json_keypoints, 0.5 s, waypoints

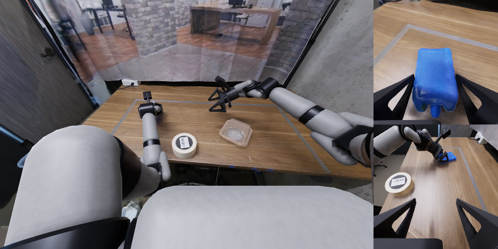R 568 -67 147, 7 82 -58, 100 -9 -1, 89. L 658 279 26, 74 21 -63, 27 -96 0, 89. Base. Camera 66 59 510, 70 0 -71, 0 -100 0
{"right": {"points": [559.8, -164.5, 216.5, 513.5, -62.0, 147.8, 622.0, -71.4, 147.0]}, "left": {"points": [568.2, 254.0, 102.4, 672.3, 227.0, 26.3, 642.7, 331.6, 26.3]}, "base": [0.0, 0.0, 0.000]}

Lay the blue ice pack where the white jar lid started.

{"right": {"points": [559.8, -164.4, 216.6, 513.2, -62.0, 147.7, 622.4, -71.3, 147.2]}, "left": {"points": [567.4, 253.0, 96.8, 671.1, 226.7, 19.6, 640.5, 331.9, 20.5]}, "base": [0.2, 0.0, 0.000]}
